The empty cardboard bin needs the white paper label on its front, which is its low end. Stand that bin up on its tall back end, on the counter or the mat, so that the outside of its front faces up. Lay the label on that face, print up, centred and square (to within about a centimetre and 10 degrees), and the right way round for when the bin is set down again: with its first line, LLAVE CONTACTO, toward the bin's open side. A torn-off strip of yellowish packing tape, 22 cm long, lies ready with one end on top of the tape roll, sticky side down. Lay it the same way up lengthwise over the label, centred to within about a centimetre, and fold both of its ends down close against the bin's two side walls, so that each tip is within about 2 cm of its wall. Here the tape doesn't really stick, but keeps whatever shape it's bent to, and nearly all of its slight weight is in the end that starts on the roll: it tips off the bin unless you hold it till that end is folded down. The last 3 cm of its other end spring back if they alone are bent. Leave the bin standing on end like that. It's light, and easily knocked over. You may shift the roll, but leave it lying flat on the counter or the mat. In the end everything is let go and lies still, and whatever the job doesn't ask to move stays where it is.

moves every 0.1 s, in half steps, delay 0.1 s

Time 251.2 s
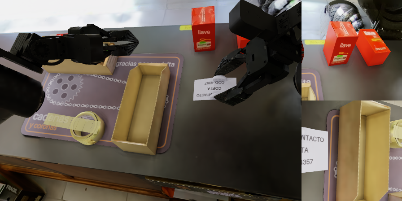C559 R506629321436576508514502599058e561597235 L462612354559564549484569429000e356597285

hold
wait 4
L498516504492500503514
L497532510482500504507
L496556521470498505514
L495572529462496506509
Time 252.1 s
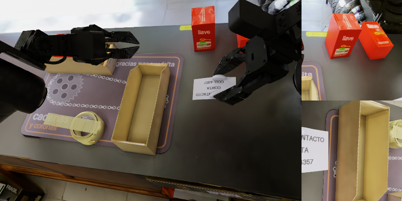C559 R505628321436576508514502599058e561597235 L462617355558569543483562423007e358597286

L494584533457496509520
L494588535455496509515
L494588535455496509522
L492588535455494509516
L494582533457494509520
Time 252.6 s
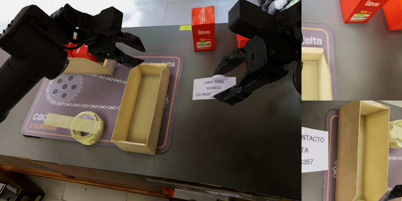C559 R505628321436576508514502599058e561597235 L460637361552584518482531407027e368595291

L494574531460496507514
L497552523472498505513
L496534517482496504508
L501512506490498501500
hold
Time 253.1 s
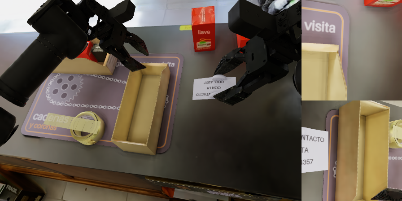C559 R505628321436576508514502599058e561597235 L459654367546588493484501401050e388589296

hold
L504498498
L504498498
hold
hold
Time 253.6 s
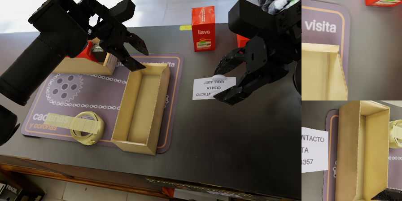C559 R505628321436576508514502599058e561597235 L458654367546588493484500401051e389588297

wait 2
L510516499
L520532498
L526548495500502500500
L526554495
L520548496
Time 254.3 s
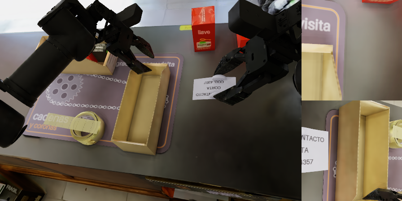C559 R505628321436576508514502599058e561597235 L463660367547588492483500401051e395589296

L514536496
L510530499
L510528499
L504510500500500502482
L496496502500500502482
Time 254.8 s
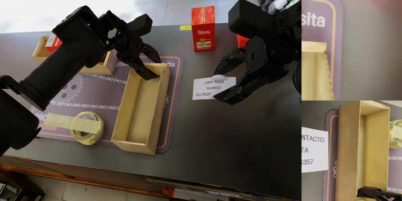C559 R505628321436576508514502599058e561597235 L467667366547588492483500401050e403589295

L493492505502500500460
L492496503502500500460e480498504
L494500501500500500470
L490504503500500504488
L493502505500498502488
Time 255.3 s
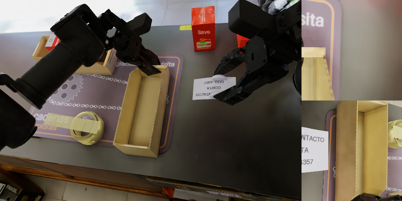C559 R505628321436576508514502599058e561597235 L467666366547588492482500402012e400588295

L496502500500500502488
L496502500
L496502500
L496502500
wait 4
L498478498506500499490
L497454494510500499490
L506426483515502494490
Re511484495 L513410476519504494490
